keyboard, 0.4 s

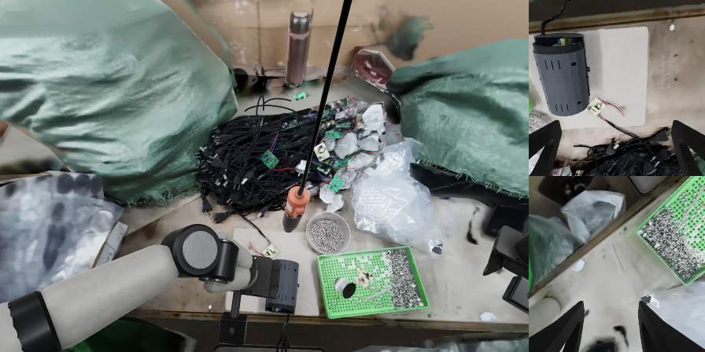R 429 556 71, -2 96 -28, -76 17 63, 43. L -50 608 78, -1 100 2, -99 -2 12, 89. Camera 788, -1 89 46, 100 2 0

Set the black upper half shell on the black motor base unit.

L> a1 r1 w1
